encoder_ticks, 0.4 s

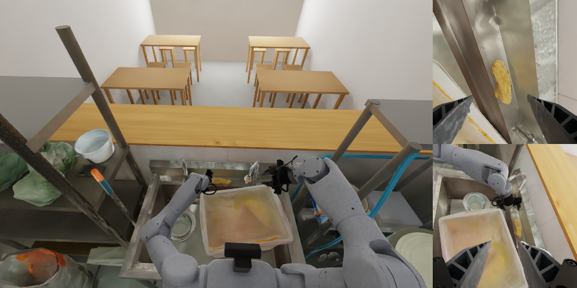R joints 99 -74 -91 -108 111 -5 59, 373 -112 754, 37 58 -73, 93 -18 32, 33. L joints 39 -53 -39 -85 -148 -16 62, 589 136 395, 55 -22 -81, 77 -23 59, 69. Camera -112 74 1457, 70 3 -71, 4 -100 0
3171,1202,1011,817,3313,1987,2723,33,2495,1447,1601,1082,358,1865,2755,69

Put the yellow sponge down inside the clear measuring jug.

3171,1202,1011,817,3313,1987,2723,34,2460,1275,1580,1351,433,1863,2742,69
